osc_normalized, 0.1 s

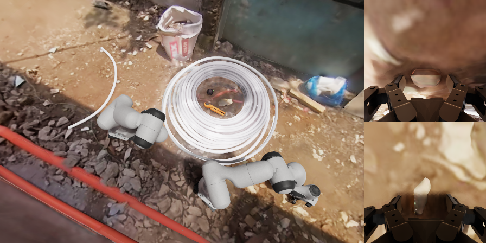R 334 -940 17, -2 -14 -99, -99 10 0, 68. L 110 329 36, 2 64 -77, -100 4 1, 67. Camera -160 -254 1614, 29 20 -93, 58 -81 0

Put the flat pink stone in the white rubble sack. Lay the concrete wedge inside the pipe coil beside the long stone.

[0.000, 0.000, 0.000, 0.000, 0.000, 0.000, 0.36, 0.000, 0.000, 0.000, 0.000, 0.000, 0.000, 0.39]
